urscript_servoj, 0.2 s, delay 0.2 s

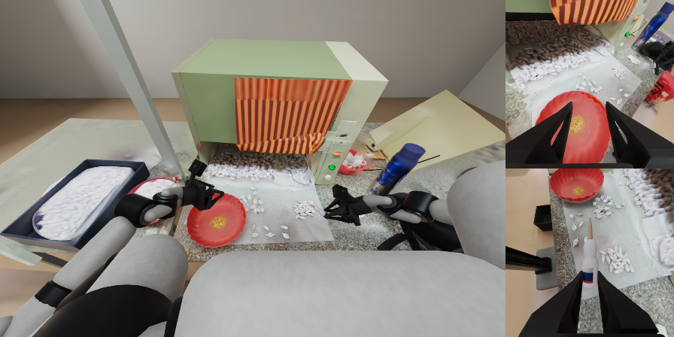R joints -14 84 -47 -112 25 -8 -39, 374 -215 142, 14 69 -71, 97 -23 -3, 23. L joints 40 62 33 -146 55 39 -25, 418 186 220, 56 -62 -55, -63 -75 20, 53. Torso joints 704. Base. Camera 64 58 699, 70 0 -72, 0 -100 0
servoj([-0.2490, 1.4622, -0.8166, -1.9606, 0.4316, -0.1366, -0.6756]) # right
rq_move(189) # right
servoj([0.6911, 1.0743, 0.5731, -2.5529, 0.9543, 0.6745, -0.4385]) # left
rq_move(103) # left
set_torso([0.704])
set_base([0.000, 0.000, 0.0000])

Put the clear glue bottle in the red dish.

servoj([-0.1952, 1.4006, -0.8090, -1.9614, 0.4788, -0.2675, -0.6597]) # right
rq_move(220) # right
servoj([0.7918, 1.1016, 0.5707, -2.5415, 0.8907, 0.4027, -0.5792]) # left
rq_move(98) # left
set_base([0.000, 0.000, 0.0005])
